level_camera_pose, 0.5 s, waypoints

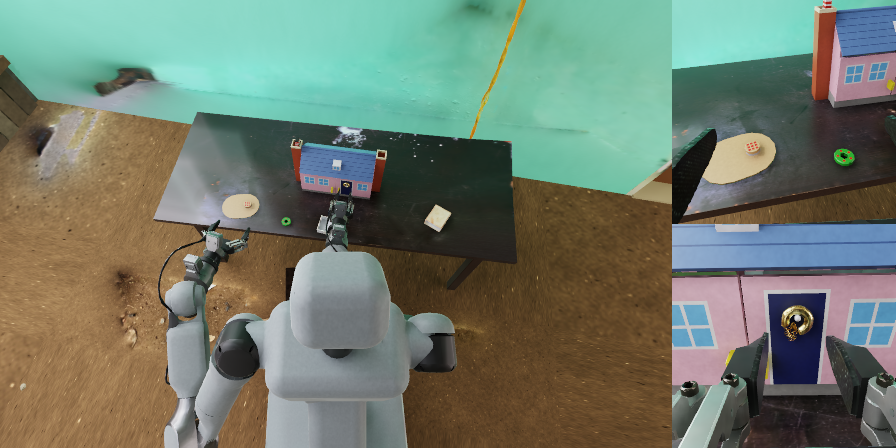R 39 1171 752, 15 18 97, 99 0 -16, 41. L -324 1053 557, 27 29 92, 96 -2 -27, 100. Camera 1274, 0 88 47, 100 -1 0
R510793438515518597599500484041 L419763389527529592596498473100

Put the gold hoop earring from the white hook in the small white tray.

R511793445515518597599500484040
